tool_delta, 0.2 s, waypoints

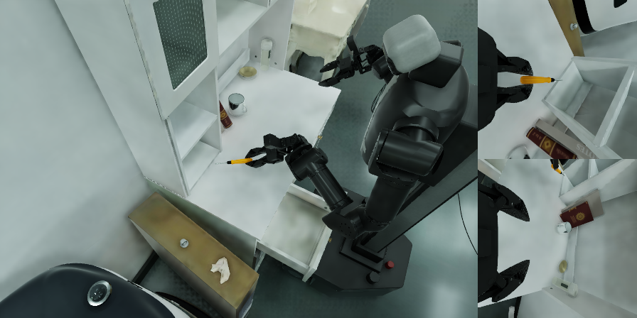R 374 902 1094, -79 59 18, 24 3 97, 92. L 39 1023 706, -77 63 13, -7 -27 96, 20. Camera 1118, 0 82 57, 100 0 0

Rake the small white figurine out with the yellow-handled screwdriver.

L456543479489500519480
